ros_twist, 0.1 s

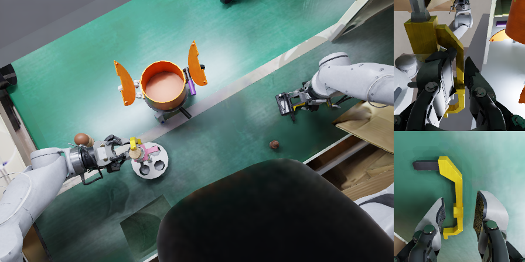R 335 -427 42, 1 4 -100, 99 -14 0, 35. L 379 132 172, -11 -99 -10, 99 -11 2, 8. Camera 192 19 1037, 18 -7 -98, -37 -93 0

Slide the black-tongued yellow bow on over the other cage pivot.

right_twist: {linear: {x: -0.002, y: -0.002, z: -0.027}, angular: {x: 0.00, y: 0.00, z: 0.00}}
right_gripper: {position: 0.036}
left_twist: {linear: {x: 0.000, y: 0.000, z: 0.000}, angular: {x: 0.00, y: 0.00, z: 0.00}}
left_gripper: {position: 0.000}
